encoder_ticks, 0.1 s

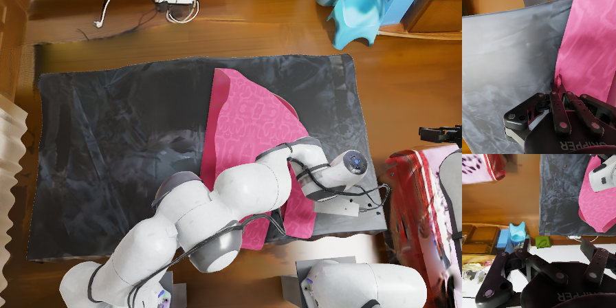R joints -6 -50 -30 -148 -9 128 -27, 358 -534 410, 49 1 -87, 1 100 2, 88. L joints -48 47 -20 -90 18 131 -66, 291 -313 26, -4 4 -100, 18 98 3, 9. Camera 69 12 1223, 31 -2 -95, -8 -100 0
1985,1483,1706,365,1951,3506,1735,88,1499,2587,1825,1028,2256,3536,1302,9

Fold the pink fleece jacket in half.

1984,1480,1706,362,1951,3506,1736,88,1482,2583,1830,1038,2269,3553,1274,0
